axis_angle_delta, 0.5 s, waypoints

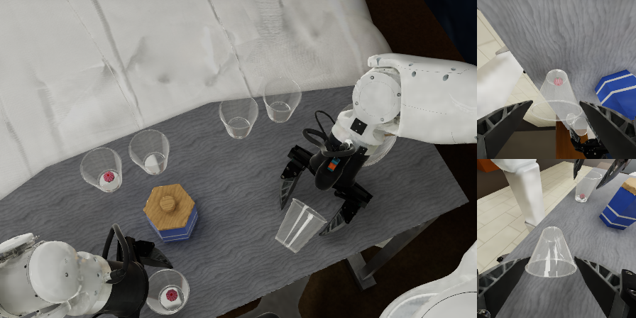R 255 -229 17, -34 60 -73, 87 50 0, 81. L 223 28 54, -14 -55 -82, 97 -26 0, 80. Camera 51 -10 967, 34 -15 -93, -41 -91 0

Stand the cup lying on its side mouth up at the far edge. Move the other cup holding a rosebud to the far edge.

right position: 0.0 0.0 -0.1; gripper: 7.0
left position: 0.0 -0.1 -0.1; rotation: -0.74 -0.04 -0.67 0.5; gripper: 7.0
